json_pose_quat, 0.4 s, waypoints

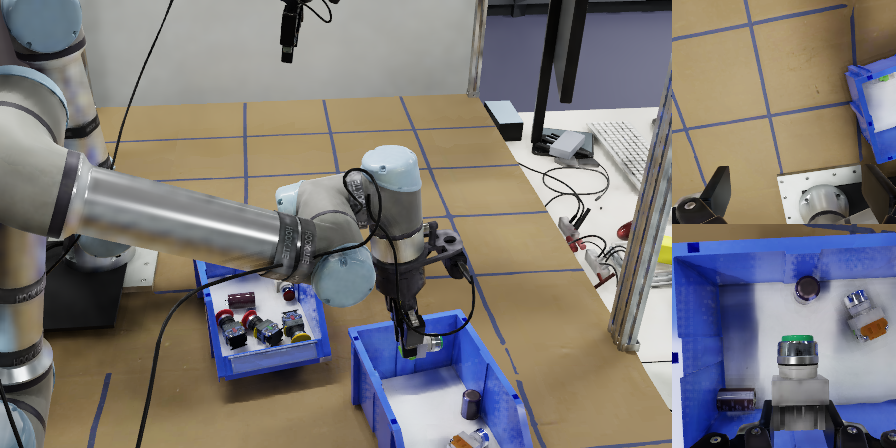R 568 -182 188, 12 2 -99, 14 -99 0, 36. L 423 408 435, -11 4 -99, -15 -99 -2, 88. Camera 374 -1120 990, 8 85 -53, 100 -9 0
{"right": {"position": [0.568, -0.182, 0.188], "rotation": [0.003, -0.996, -0.072, -0.061], "gripper": 0.036}, "left": {"position": [0.423, 0.408, 0.435], "rotation": [0.014, -0.996, 0.076, 0.055], "gripper": 0.088}}

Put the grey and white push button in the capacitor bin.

{"right": {"position": [0.597, -0.225, 0.059], "rotation": [0.003, -0.996, -0.072, -0.060], "gripper": 0.000}}
